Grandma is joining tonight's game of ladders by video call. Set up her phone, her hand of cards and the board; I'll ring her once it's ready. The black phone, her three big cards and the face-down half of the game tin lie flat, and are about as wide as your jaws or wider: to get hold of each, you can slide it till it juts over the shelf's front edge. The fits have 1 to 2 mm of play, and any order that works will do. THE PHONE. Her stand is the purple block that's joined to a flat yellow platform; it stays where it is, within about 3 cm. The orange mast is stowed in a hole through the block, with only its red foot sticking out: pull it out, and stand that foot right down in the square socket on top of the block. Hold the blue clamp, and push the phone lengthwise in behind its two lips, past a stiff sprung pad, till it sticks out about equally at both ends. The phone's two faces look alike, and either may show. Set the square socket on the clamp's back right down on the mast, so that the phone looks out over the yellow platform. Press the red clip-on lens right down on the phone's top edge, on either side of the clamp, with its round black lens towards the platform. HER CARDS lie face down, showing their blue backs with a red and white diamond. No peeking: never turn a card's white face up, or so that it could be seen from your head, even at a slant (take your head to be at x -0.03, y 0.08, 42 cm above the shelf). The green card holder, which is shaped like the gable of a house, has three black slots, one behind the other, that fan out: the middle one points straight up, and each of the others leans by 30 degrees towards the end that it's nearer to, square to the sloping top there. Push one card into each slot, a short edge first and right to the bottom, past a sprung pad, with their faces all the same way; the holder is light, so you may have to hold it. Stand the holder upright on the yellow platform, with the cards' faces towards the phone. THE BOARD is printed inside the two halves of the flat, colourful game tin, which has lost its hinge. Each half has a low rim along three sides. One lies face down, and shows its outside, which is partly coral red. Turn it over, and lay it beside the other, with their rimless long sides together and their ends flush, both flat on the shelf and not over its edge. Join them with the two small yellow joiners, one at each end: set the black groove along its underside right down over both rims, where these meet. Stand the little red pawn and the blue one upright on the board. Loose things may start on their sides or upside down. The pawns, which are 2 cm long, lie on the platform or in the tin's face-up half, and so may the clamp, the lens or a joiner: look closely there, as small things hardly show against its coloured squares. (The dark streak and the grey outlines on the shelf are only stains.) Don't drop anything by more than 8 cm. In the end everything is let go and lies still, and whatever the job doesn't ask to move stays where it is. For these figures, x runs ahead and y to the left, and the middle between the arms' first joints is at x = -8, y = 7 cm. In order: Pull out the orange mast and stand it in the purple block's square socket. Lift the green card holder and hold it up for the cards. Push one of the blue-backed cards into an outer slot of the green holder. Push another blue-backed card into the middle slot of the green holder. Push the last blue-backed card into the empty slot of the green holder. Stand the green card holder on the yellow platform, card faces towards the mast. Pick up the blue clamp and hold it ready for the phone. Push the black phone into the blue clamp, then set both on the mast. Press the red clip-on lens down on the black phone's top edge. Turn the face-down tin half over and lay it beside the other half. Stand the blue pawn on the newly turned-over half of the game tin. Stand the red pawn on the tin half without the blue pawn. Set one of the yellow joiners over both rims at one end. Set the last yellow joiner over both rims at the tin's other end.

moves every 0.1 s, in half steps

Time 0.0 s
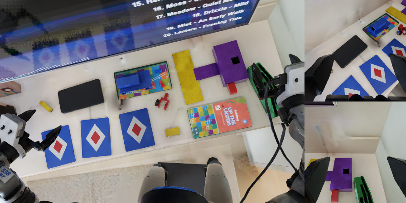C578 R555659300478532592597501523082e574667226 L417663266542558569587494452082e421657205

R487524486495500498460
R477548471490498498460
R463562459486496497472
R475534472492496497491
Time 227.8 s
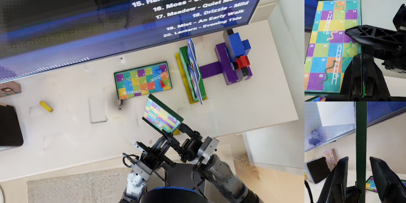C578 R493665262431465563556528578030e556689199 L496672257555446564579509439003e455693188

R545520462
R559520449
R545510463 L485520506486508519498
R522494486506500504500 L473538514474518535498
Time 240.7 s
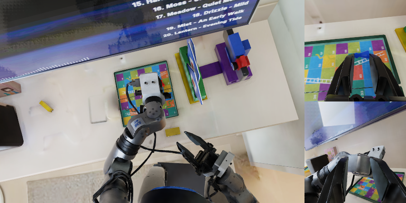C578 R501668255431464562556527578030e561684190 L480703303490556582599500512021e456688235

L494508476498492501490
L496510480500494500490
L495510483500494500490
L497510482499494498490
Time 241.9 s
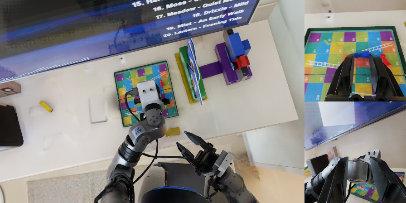C578 R501668255431464562556527578030e561684190 L477705299484556581598500519021e458691230

L503502497
L504502498
hold
hold
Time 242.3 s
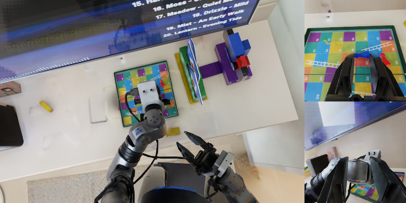C578 R501668255431464562556527578030e561684190 L478705298485556581598500519021e458691230

hold
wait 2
L500506500
L499510498
L499514498497498499490
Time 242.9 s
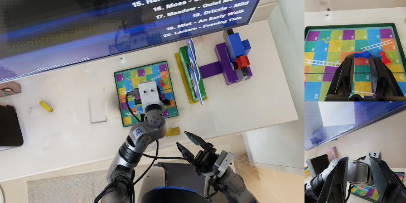C578 R501668255431464562556527578030e561684190 L478706298485557581598500518021e458691230

L500514500
L498510501
hold
hold
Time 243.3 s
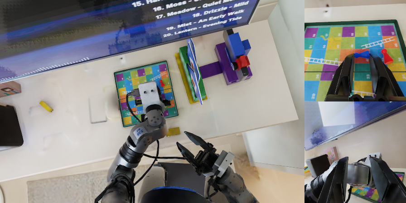C578 R501668255431464562556527578030e561684190 L478708298484558580598500519021e458692229

hold
hold
L500500500500500500514
L502500499500500500511
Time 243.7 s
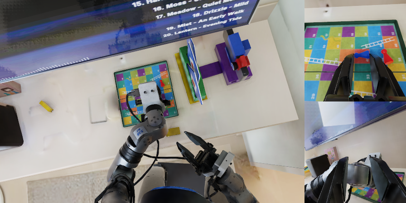C578 R501668255431464562556527578030e561684190 L478708298484558580598500519027e458692229

L500500500500500500509
hold
L502492490
L505484481
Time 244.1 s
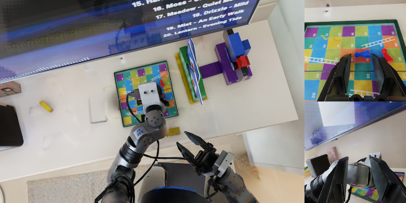C578 R501668255431464562556527578030e561684190 L478708297484557580598500520031e458692229

L509464464
L513450453
L507460471499526498500e492502492
L500482494498552501500e455490495
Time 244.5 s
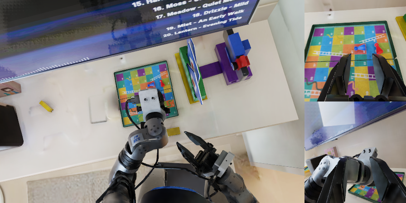C578 R501668255431464562556527578030e561684190 L479701292490557581599500512031e457692228

L490498507496568502500
L494500507496572500500
L500500506495574498500
L500500506495572498500
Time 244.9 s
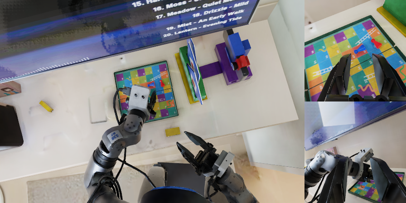C578 R501668255431464562556527578030e561684190 L477702293524560576595501469031e442685228

L494498511497570499500
L494498511497570497500
L494498511497570497500
L488498514497570499500
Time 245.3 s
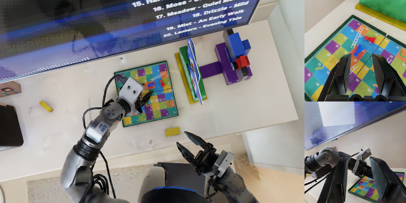C578 R501668255431464562556527578030e561684190 L477702294555561557573499431031e433674230

L484500513500570500500
L479502513499570503500
L476502510499568503500
L476502510499568503500
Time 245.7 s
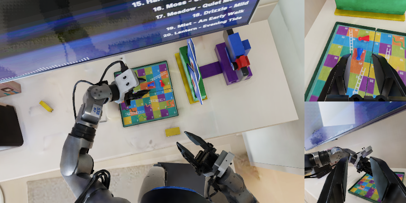C578 R501668255431464562556527578030e561684190 L476702296575561527536498407031e436668238

L478504505499542503500
L477504503499518503500
L483498501
L494490507
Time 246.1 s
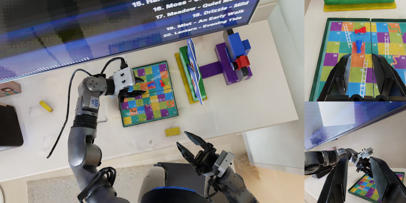C578 R501668255431464562556527578030e561684190 L474704296576563515522497403031e440667243

L499486507
L499484509
L499486507
L499488507
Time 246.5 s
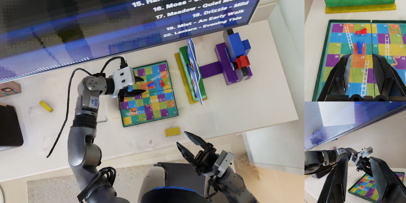C578 R501668255431464562556527578030e561684190 L474703296576563516522498402031e440667243

L498492505
L499496503
hold
hold
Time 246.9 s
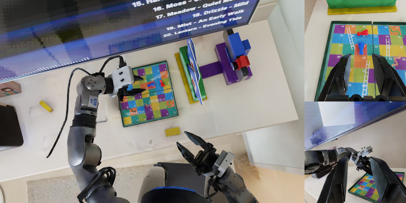C578 R501668255431464562556527578030e561684190 L473702297577562517523498403031e440667243

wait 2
L512510502503498501500
L519516503503496501500
L523520503
L518514501501496502500
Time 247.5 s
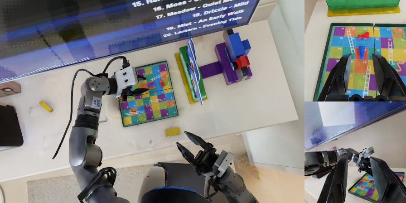C578 R501668255431464562556527578030e561684190 L476704298577561519525500403031e441668243

L515516500
L513516499
L513518501
L513520499499498503500
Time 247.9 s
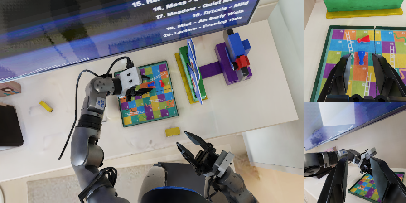C578 R501668255431464562556527578030e561684190 L478705298577561520525500403031e441669243

L506518500
L506516500
L509514501
L506514500499500503468
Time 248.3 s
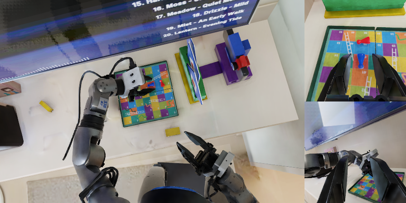C578 R501668255431464562556527578030e561684190 L480706298576561521526500404031e442670243

L500510500499500503468
L499506498499500503482
L499506498499500503491
L499506498499500503491
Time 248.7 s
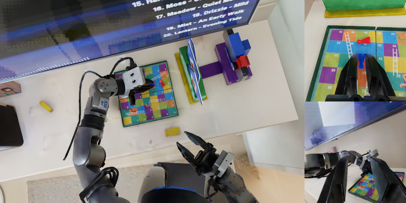C578 R501668255431464562556527578030e561684190 L480707298576561521527500404010e442670243

L499508498500500504491
L499506498
L499506498
L497506497
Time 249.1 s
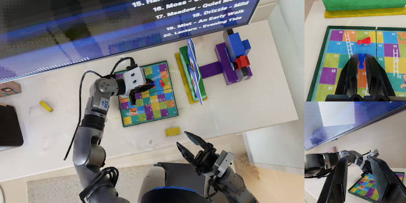C578 R501668255431464562556527578030e561684190 L481707298576562522527501404010e442670243

L497506499
L497504499
L497504499
L497504499
L499504498
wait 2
L499474498501502502491
L502446499503502503491
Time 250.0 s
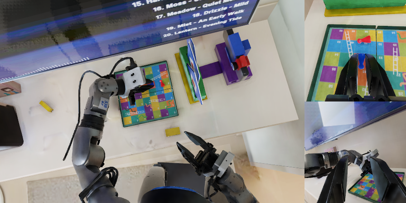C578 R501668255431464562556527578030e561684190 L479706298574564522527501404010e441669243

L500448494516516517491
L507454491530532524491
L501476487539544536491
L498486486542548543491
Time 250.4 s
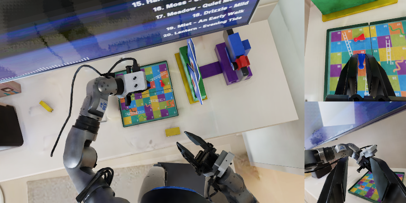C578 R501668255431464562556527578030e561684190 L478702296567572520514514402010e438666242

L498488486543550545491
L498488486543552545491
L498490486545552544491
L498490486545552544491
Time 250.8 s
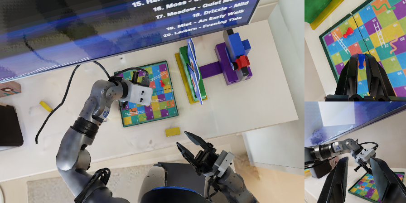C578 R501668255431464562556527578030e561684190 L476703293549585520478534409010e435662241

L499490487543550545491
L499490487543550545491
L497490488544550547491
L496490486544552547491
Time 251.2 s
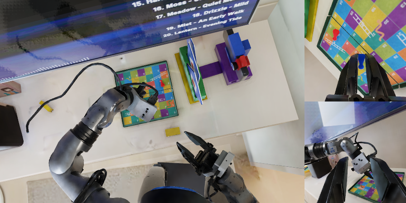C578 R501668255431464562556527578030e561684190 L473703289528591530439541432010e432659238

L499488487544552547491e487498486
L499490487543552545491e489500485
L498488490543550545491
L494486492544550547491
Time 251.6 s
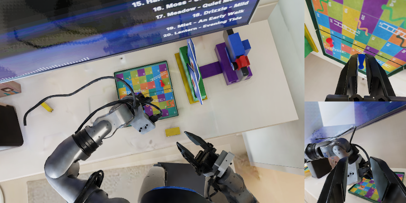C578 R501668255431464562556527578030e561684190 L471703287513588546413532463010e430659236

L496494484542550547491
L496494484540550548491
L496494484540550548491
L496496484540550548491
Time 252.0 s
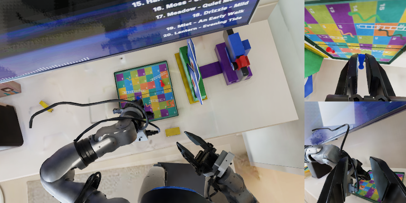C578 R501668255431464562556527578030e561684190 L469703285505579561401513491010e428658233

L498496490527534532491
L505496496515518515491
L506496500503506503491
L504498498
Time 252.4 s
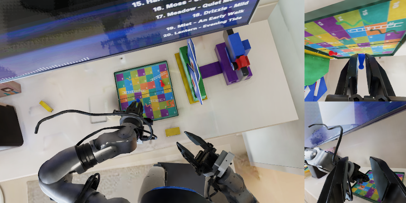C578 R501668255431464562556527578030e561684190 L469703284503572569400499506010e427658232

L504498498
L504498498
L504498498
L503496501
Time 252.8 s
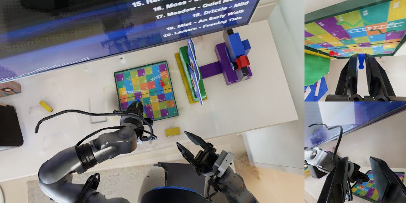C578 R501668255431464562556527578030e561684190 L469703283504572569400499507010e427658232

hold
hold
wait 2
L500510500
L499516498
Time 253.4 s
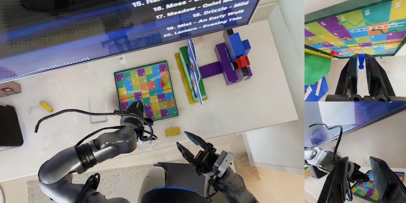C578 R501668255431464562556527578030e561684190 L469703283504573569400499507010e427658232

L499520498
L498520501
L500520500
L498520501
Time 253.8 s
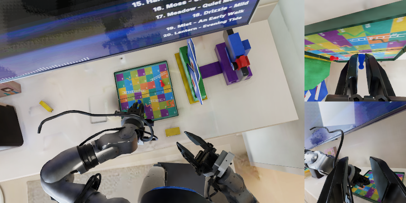C578 R501668255431464562556527578030e561684190 L469706283504573568400500507010e428660232

L498518501
L498514501
L500508500
L500504500
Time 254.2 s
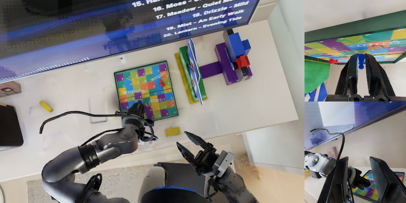C578 R501668255431464562556527578030e561684190 L469708283504573569400500507010e428661232

L499504498
L499504498
L499504498
hold
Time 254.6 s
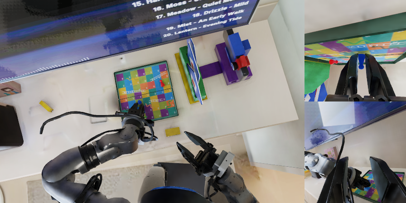C578 R501668255431464562556527578030e561684190 L469708283504573569400499507010e428661232

hold
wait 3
L500502500
L501502502
L501502502499500498521
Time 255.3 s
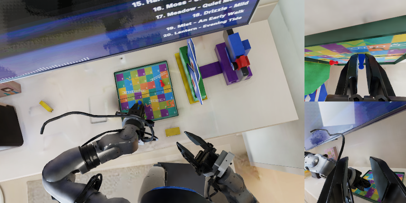C578 R501668255431464562556527578030e561684190 L469709283504573569400500507012e428661232

L500502500499500498521
L500500500500500500516
hold
L498490490
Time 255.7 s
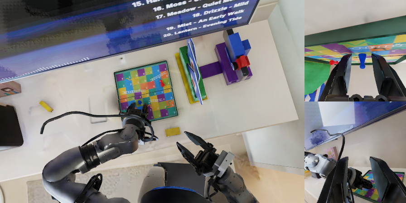C578 R501668255431464562556527578030e561684190 L469708283504572569400500507029e428660231

L499478481
L500454463
L503436455
L506448467494480481500
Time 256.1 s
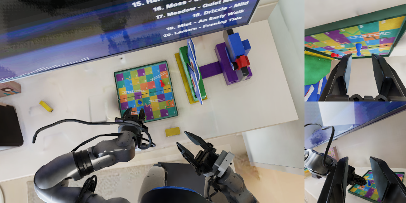C578 R501668255431464562556527578030e561684190 L468701278503573569400499505029e426657229

L508470483487460464500
L507488495482444453500
L501492497482440451500
L501492497482440451500
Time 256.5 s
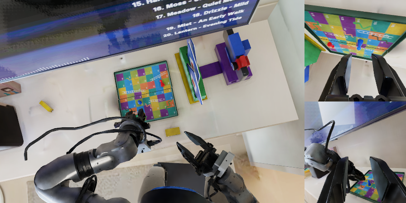C578 R501668255431464562556527578030e561684190 L468699276501578562406522474029e426657229

L499490498480440452500
L501490497479440450500
L501492497477440451500e508528503
R493524505476504495500 L501492497478440453500e509528505
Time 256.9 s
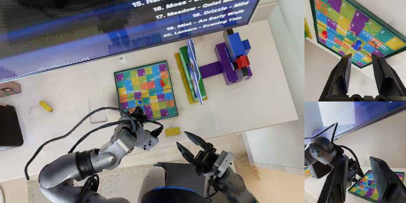C578 R501668255431465563557527577030e561684190 L469698275504585552430540440029e427660230

R487548510451508492500 L501488502478440453500
R477566516436506488500 L495486504477440456500
R472574521432506483500 L498488501475440452500
R463580531436504473500 L499492498473442453500
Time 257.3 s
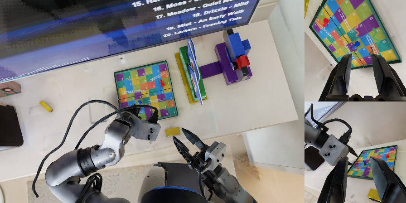C578 R498680259433495574565546561030e560685193 L469696275511590542468543416029e429664231

R457584538438502467500 L499492498471442452500
R457582542443498457500 L499490498469444452500
R465586541446498449500 L497490499469446452500e502500506
R476578547454498441500 L500490500468448450500e502498504
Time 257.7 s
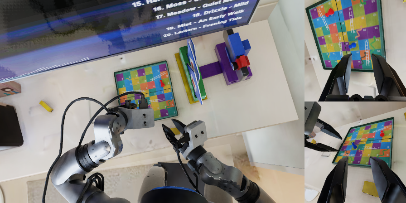C578 R491691268438534571577545546030e554689212 L469696275525592531508530405029e430667232

R482572551458498437500 L501490497464450450500
R492556573467500433500 L503486503466450449500
R499548585471500432500 L503488501463452448500
R507536604477502431500 L500488500462454447500
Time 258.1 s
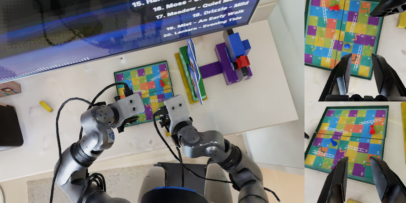C578 R489699281457565563589518542030e543684234 L469694274544587521541502409029e431668232

R509532613482502432500 L500486500464456446500
R510524576486502456500 L500484500463460444500e500508494
R512520534491502478500 L503484501462464442500e497506493
R509508507496502495500 L504484500462468440500
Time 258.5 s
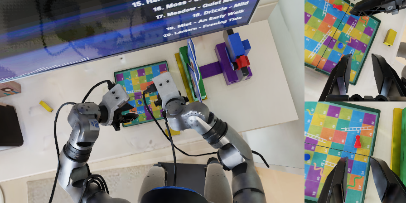C578 R490703292474578557591500541030e535674245 L469693274563576516556471422029e432671231

R500492506 L504484500462470440500
R499490507 L504484500461472438500
R499490507 L504482498460472437500
R499490507 L504482500462474436500
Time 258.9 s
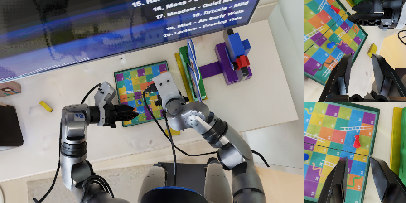C578 R490703292475579556591500541030e535674245 L469692274583554514552435444029e433674230

R498490505 L502480499462474436500e501510491
R499494503 L503484501476484458500e497502493
L502486499491494478500
L503490501500500494500
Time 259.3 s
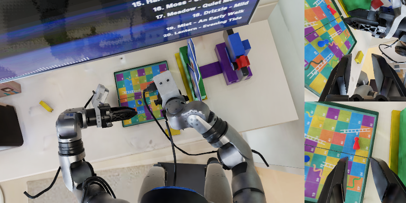C578 R490702293475578557591500541030e535673246 L470691274593533517537415463029e433676229

L502492499
L502494499
L502492499
L502494499
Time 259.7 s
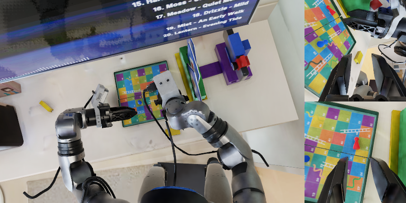C578 R490702293475578557591500541030e535673246 L469690274593532517536415462029e433675229

L502496499
hold
hold
hold
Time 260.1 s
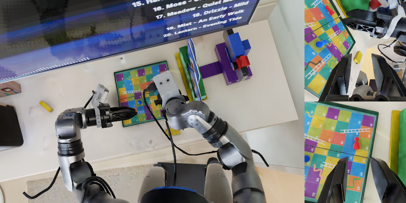C578 R490702293475578557591500541030e535673246 L470690274593532517536415462029e433675229

hold
R493508509500502500500
R488516518500504500500
R491516519
R495520515
